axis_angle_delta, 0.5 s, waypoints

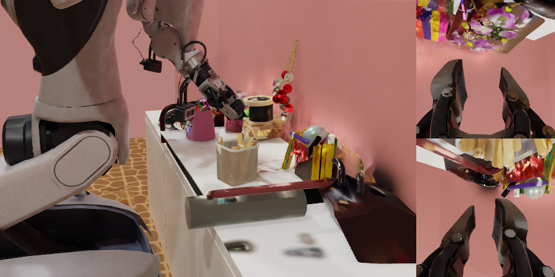R 376 -190 177, 55 -42 -72, 59 80 -1, 20. L 336 354 227, 52 30 -80, -50 86 -1, 40. Camera 49 -1295 466, 22 93 -29, 97 -23 0

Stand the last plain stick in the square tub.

right position: 0.0 -1.2 1.2; rotation: 0.29 0.21 -0.93 20.4; gripper: 2.8
left position: 0.0 0.0 0.0; rotation: -0.09 0.39 -0.91 0.1; gripper: 4.0
